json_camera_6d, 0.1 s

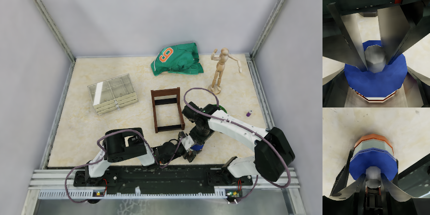R 169 157 920, 16 39 90, 67 63 -39, 22. L 167 177 950, 88 -34 32, 46 77 -45, 74. Camera 952, -3 -50 -87
{"right": {"position": [0.169, 0.157, 0.920], "rotation": [0.728, -0.667, 0.161, 0.667, 0.632, -0.395], "gripper": 0.022}, "left": {"position": [0.167, 0.177, 0.950], "rotation": [0.089, -0.545, -0.834, 0.458, 0.766, -0.451], "gripper": 0.074}}

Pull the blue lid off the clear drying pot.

{"right": {"position": [0.170, 0.149, 0.902], "rotation": [0.727, -0.667, 0.163, 0.666, 0.627, -0.404], "gripper": 0.000}, "left": {"position": [0.166, 0.177, 0.951], "rotation": [0.088, -0.548, -0.832, 0.465, 0.761, -0.452], "gripper": 0.034}}
